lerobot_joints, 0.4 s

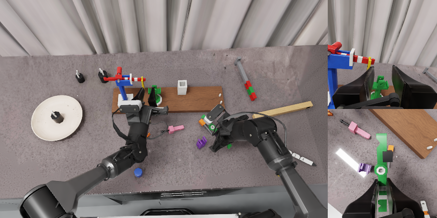R joints 18 74 -63 9 61 -31, 280 -183 113, 32 22 -92, 68 -73 6, 13. L joints -45 92 -54 -57 -44 32, 407 52 179, 98 -18 -9, -16 -97 20, 31. Camera 2 9 852, 45 -1 -89, -3 -100 0
{"right_j1.pos": 17.6, "right_j2.pos": 73.9, "right_j3.pos": -62.9, "right_j4.pos": 9.2, "right_j5.pos": 61.0, "right_j6.pos": -30.8, "right_grip.pos": 13, "left_j1.pos": -45.0, "left_j2.pos": 91.9, "left_j3.pos": -54.5, "left_j4.pos": -57.3, "left_j5.pos": -44.2, "left_j6.pos": 32.5, "left_grip.pos": 31}

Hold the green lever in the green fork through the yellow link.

{"right_j1.pos": 22.7, "right_j2.pos": 67.5, "right_j3.pos": -61.8, "right_j4.pos": 14.9, "right_j5.pos": 55.8, "right_j6.pos": -34.5, "right_grip.pos": 0, "left_j1.pos": -40.9, "left_j2.pos": 89.1, "left_j3.pos": -61.4, "left_j4.pos": -55.4, "left_j5.pos": -17.5, "left_j6.pos": 29.2, "left_grip.pos": 32}
